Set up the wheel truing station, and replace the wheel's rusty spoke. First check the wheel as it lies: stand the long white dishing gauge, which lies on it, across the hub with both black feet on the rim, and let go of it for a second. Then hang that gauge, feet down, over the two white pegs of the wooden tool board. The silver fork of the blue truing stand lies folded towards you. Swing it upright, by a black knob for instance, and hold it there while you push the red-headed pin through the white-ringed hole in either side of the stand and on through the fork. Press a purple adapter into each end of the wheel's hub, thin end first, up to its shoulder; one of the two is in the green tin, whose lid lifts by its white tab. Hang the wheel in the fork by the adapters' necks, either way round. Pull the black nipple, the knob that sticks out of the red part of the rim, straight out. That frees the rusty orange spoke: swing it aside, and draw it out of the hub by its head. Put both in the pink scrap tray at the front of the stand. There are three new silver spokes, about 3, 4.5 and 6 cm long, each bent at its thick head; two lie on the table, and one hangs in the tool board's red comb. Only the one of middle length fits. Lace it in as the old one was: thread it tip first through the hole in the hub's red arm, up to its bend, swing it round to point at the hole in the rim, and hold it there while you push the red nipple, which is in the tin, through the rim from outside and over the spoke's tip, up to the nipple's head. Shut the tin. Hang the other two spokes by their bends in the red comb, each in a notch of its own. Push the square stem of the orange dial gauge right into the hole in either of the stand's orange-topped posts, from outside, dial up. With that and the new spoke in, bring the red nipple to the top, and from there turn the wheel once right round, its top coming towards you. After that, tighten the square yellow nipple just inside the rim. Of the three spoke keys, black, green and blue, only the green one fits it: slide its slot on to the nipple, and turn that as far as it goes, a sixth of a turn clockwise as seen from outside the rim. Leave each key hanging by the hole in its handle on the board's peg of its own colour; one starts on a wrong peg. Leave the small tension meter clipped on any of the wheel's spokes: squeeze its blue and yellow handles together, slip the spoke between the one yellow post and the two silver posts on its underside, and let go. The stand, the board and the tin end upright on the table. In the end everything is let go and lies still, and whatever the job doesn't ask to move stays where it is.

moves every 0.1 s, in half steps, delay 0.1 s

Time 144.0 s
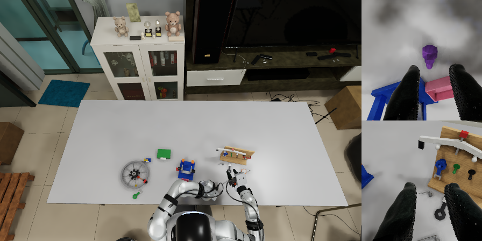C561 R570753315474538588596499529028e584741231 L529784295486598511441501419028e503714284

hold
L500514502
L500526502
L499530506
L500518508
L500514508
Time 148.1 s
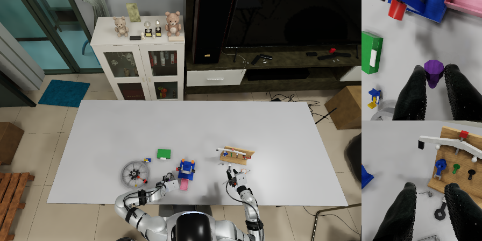C561 R570753315474538589596499529028e584741231 L484777305527581551527545415018e438721268

L463474520522478464490
L457472525524476466490
L457472527524476466490
L457472527522476466490
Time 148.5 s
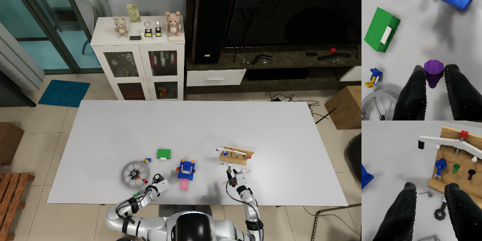C561 R570753315474538589596499529028e584741231 L474776307531571564549546426018e432717256

L451472526522474466490
L449472526524474466490
L447474525522472466490
L445476525522472466490
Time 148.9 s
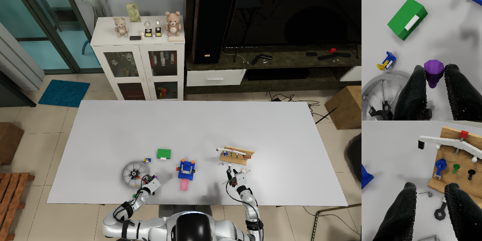C561 R570753315474538589596499529028e584741231 L465773310531557576568542440018e431714250

L440478521520472467490
L438478521520470467490
L440480521520470467490
L440484519518470467490
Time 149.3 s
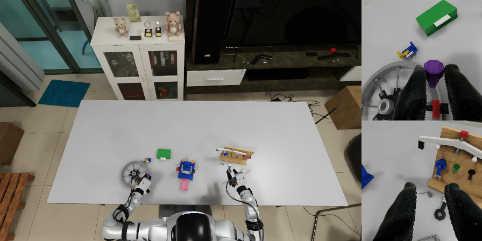C561 R570753315474538589596499529028e584741231 L454772313526544586584533458018e431716247

L436488519520470467490
L434490518520470467490
L436492519519472471490
L442488520516476475490
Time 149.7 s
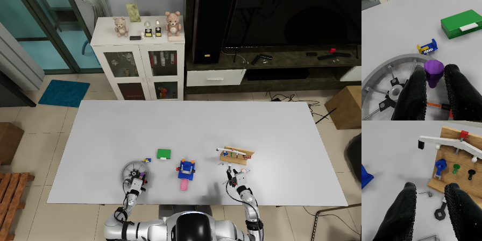C561 R570753315474538589596499529028e584741231 L444772315517532593595519476018e431721247

L451490518515480481490
L469490511511486488490
L474492508508488490490
L475492509507490489490
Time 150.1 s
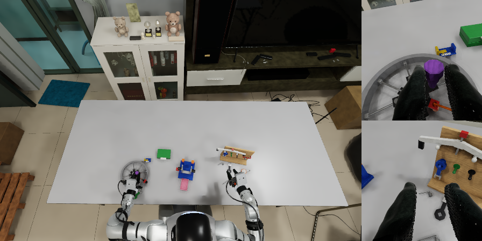C561 R570753315474538589596499529028e584741231 L437772317510524596599510488018e432726247

L475494509507490489490
L477494509508490492490
L478494507508490492490
L478494507508490492490
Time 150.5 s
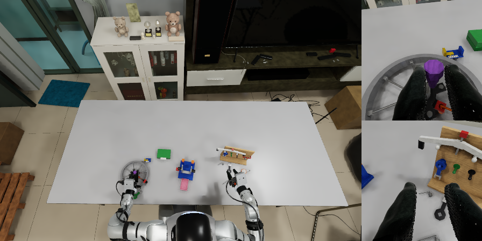C561 R570753315474538589596499529028e584741231 L434773318506522597600505493018e433728247

L478492505506490491490
L482490506505494495490
L489490504
L495492505
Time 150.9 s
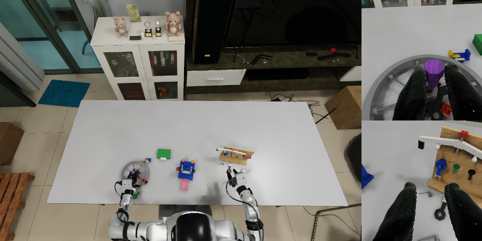C561 R570753315474538589596499529028e584741231 L432773318503520598600501497018e433729247

L497492503
L495492503
L495490503
L495492503
L498496502
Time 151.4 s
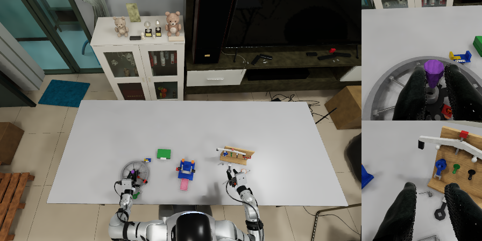C561 R570753315474538589596499529028e584741231 L431772318502519598600501497018e433729247

hold
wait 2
L498510500
L498520498496500501490
L496520499
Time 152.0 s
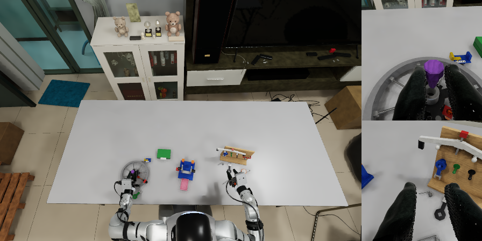C561 R570753315474538589596499529028e584741231 L431773319502518598600501498018e433730247

L498520498
L502522498
L500520498
L500518500
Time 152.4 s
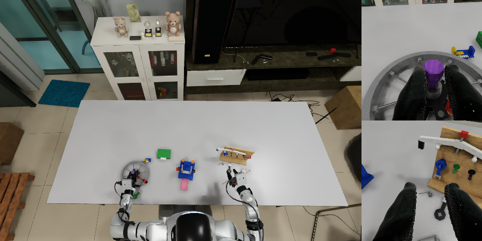C561 R570753315474538589596499529028e584741231 L431776318502520598600501498018e434732247

L500518500
L500518500
L500516498
L502514498
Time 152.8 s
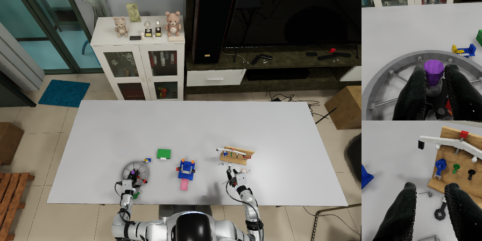C561 R570753315474538589596499529028e584741231 L431777319503518598600501497018e435734247

L503514497
L503514497
L503514497
L503514497
L503514497
L503512497
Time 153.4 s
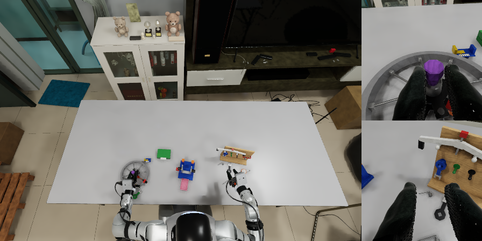C561 R570753315474538589596499529028e584741231 L431777319502518598600501497018e435735248

L503510497
L502504498
L502504498
hold
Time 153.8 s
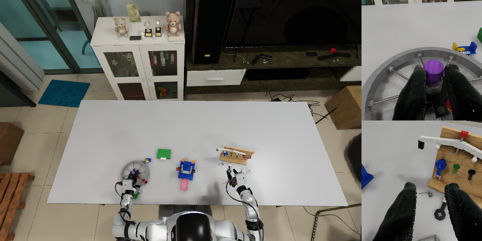C561 R570753315474538589596499529028e584741231 L431778319502519598600501498018e435735248

hold
L500502500498500500514
L500502500498500500511
L500500500500500500508
L499480506510500500500
L499482506508500500500
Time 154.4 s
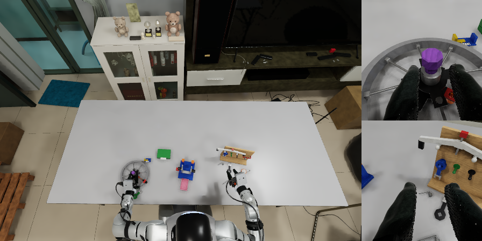C561 R570753315474538589596499529028e584741231 L431781318502523597600501497028e435735247

L497488505
L495488476
L497484448
L530482447500510500495
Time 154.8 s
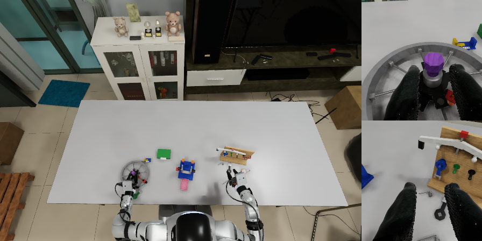C561 R570753315474538589596499529028e584741231 L430779315502521598600501498028e435734246

L567480468502522498495
L577486478501524496500
L579500495497518493493
L579508514493510492493
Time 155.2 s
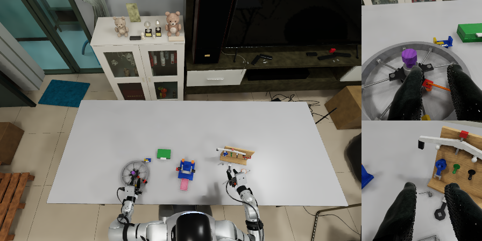C561 R570753315474538589596499529028e584741231 L438776310510520597599500489022e433730243

L585516525492508492500
L562514514493506494500
L557518519493502496494
L559520530492498498494
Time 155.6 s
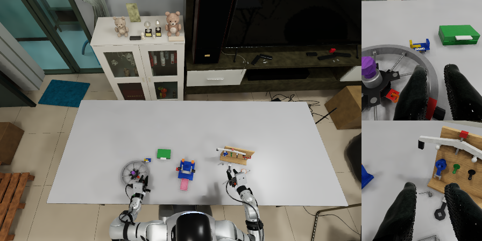C561 R570753315474538589596499529028e584741231 L449777314514522597599497487016e434732246

L572524543492498498500
L552520526492500500500
L547522529491498502495
L549524538489496504495
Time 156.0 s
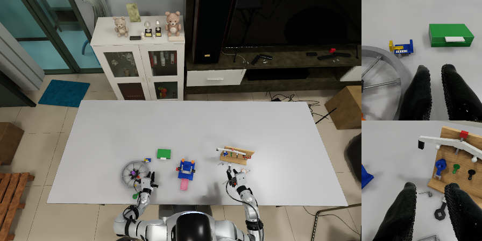C561 R570753315474538589596499529028e584741231 L458780320512525596599495489011e437736251

L561526548489496504500
L540522533490496506500
L529522527491496504494
L524518528491498504494
